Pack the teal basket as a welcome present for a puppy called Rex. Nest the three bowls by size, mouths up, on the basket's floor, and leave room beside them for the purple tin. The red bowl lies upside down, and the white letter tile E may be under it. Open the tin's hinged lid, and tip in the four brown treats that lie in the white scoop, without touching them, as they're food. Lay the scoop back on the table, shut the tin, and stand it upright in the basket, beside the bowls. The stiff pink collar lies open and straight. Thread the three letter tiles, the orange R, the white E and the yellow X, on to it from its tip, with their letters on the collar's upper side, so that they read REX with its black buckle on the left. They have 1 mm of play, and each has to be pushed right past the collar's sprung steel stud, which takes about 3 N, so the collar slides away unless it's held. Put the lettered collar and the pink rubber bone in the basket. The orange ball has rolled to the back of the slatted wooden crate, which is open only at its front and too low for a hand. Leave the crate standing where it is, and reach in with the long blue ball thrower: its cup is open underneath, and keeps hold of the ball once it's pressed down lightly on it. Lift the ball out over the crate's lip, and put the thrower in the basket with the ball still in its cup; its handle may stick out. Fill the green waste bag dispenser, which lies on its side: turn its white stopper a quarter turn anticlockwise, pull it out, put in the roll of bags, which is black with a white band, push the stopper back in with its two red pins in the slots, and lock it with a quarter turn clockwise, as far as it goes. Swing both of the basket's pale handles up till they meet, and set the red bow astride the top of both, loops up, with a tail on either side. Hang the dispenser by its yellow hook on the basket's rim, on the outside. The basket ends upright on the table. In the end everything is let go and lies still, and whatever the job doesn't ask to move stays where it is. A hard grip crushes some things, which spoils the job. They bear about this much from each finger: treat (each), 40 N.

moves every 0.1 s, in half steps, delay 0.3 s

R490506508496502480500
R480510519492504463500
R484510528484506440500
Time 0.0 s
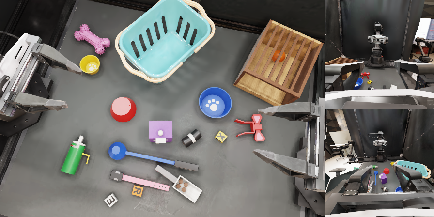C573 R535603274402499521521502598071 L456602292597499475525507597070

R494508538479510425500
R522504536475512415500
R549496534475514415500
R582480527475516415500
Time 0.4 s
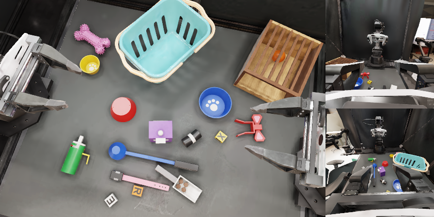C573 R532608278408533523525502597071 L456602292597499475525507597070

R603468520473518416500
R593464512477516435500
R575464506484514454500
R540472503493508477500
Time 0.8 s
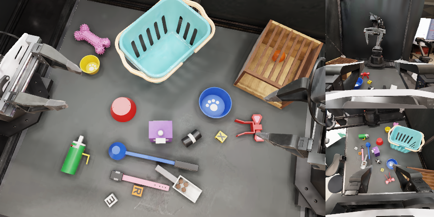C573 R544608282442579520533501594071 L456602292597499475525507597070

R515482503498504492500
R503486503
R501486504
R498486502
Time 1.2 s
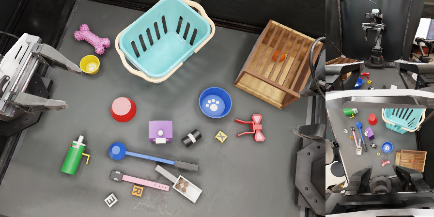C573 R554605283461591516538500592071 L456602292597499475525507597070

R498486502
R498490502
R500494502
hold
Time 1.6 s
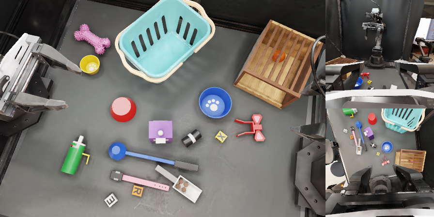C573 R554604283461590517539500592071 L456602292597499475525507597070

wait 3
R472496510501498504500
R443490519502496508500
R403486534505494515500
R378484542507492521500
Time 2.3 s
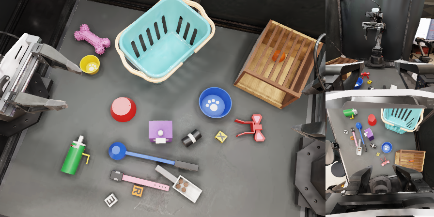C573 R553603283459590517539500592071 L456602292597499475525507597070

R365486545509490523500
R363488545510492524500
R364490543510492524500
R364490543510492524500
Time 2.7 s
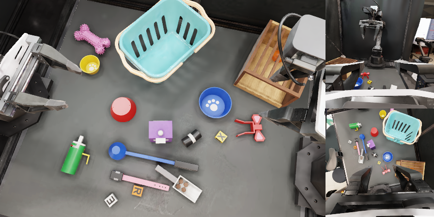C573 R534601290450585518536501593071 L456602292597499475525507597070

R392492532509492521500
R420494518508494517500
R456490506505496511500
R479490497503496505500
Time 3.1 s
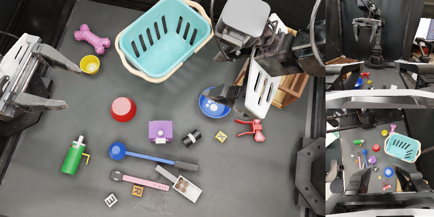C573 R511601299440577521533501594071 L456602292597499475525507597070

R492488492
R496490491
R496490491
R495492489
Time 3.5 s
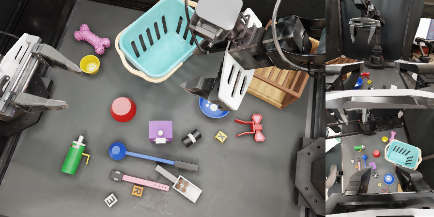C573 R506601301437575521533501594071 L456602292597499475525507597070

R496490493
R499492496
R502494498
R502494498
R502494498
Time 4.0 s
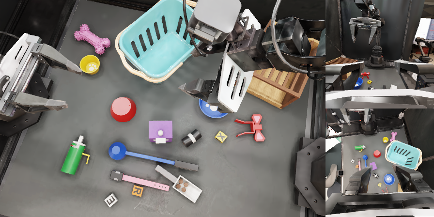C573 R506601300437574521532500595071 L456602292597499475525507597070

hold
hold
hold
hold
